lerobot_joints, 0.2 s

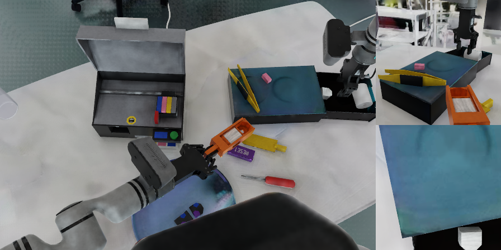R joints 47 61 -146 -36 100 70 -76, 353 -521 80, 0 -13 -99, 88 -47 6, 41. L joints -35 -99 155 89 153 0 -199, 290 -115 101, 27 -88 -40, -95 -31 3, 10. Camera 101 10 725, 40 -14 -91, -34 -94 0
{"right_j1.pos": 47.2, "right_j2.pos": 61.3, "right_j3.pos": -146.0, "right_j4.pos": -36.3, "right_j5.pos": 99.9, "right_j6.pos": 70.1, "right_j7.pos": -75.9, "right_grip.pos": 65, "left_j1.pos": -35.2, "left_j2.pos": -98.5, "left_j3.pos": 155.3, "left_j4.pos": 89.4, "left_j5.pos": 152.7, "left_j6.pos": 0.2, "left_j7.pos": -199.1, "left_grip.pos": 15}

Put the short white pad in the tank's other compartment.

{"right_j1.pos": 47.9, "right_j2.pos": 64.3, "right_j3.pos": -146.5, "right_j4.pos": -33.8, "right_j5.pos": 99.1, "right_j6.pos": 68.9, "right_j7.pos": -75.7, "right_grip.pos": 66, "left_j1.pos": -35.2, "left_j2.pos": -98.5, "left_j3.pos": 155.3, "left_j4.pos": 89.4, "left_j5.pos": 152.7, "left_j6.pos": 0.2, "left_j7.pos": -199.1, "left_grip.pos": 0}
